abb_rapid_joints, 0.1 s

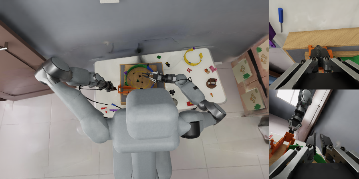R joints -48 42 -11 85 34 45 -47, 413 -36 263, 19 98 9, 87 -21 45, 14. L joints -55 -54 144 -106 117 12 -16, 349 190 114, -1 -49 -87, 100 0 -1, 0. Camera -43 50 1316, 31 -1 -95, -5 -100 0
T_ROB_R: MoveAbsJ [-47.5,42.5,-10.6,85.0,33.7,45.3,-46.9], vmax, fine, tool0;
T_ROB_R: g_MoveTo 13.8;
T_ROB_L: MoveAbsJ [-55.0,-53.8,143.5,-106.4,116.7,12.0,-15.9], vmax, fine, tool0;
T_ROB_L: g_MoveTo 0.0;

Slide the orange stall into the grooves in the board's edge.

T_ROB_R: g_MoveTo 14.1;
T_ROB_L: MoveAbsJ [-54.9,-53.9,143.2,-106.5,116.6,12.1,-15.6], vmax, fine, tool0;
